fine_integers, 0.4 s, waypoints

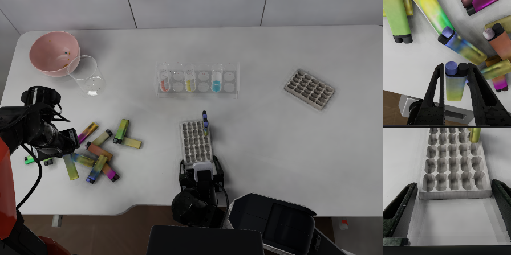R 277 10 15, 92 14 -36, 14 -99 -1, 77. L 278 349 70, 8 3 -100, 37 -93 0, 22. Camera 8 -15 868, 40 5 -92, 3 -100 -4
27689,959,1453,-25125,-1701,-17229,7746,27788,34858,7031,-30658,-5910,-1350,2180

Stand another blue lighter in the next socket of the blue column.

27689,959,1453,-25140,-1719,-17255,6596,27791,34877,7332,-30725,-5921,-1571,0
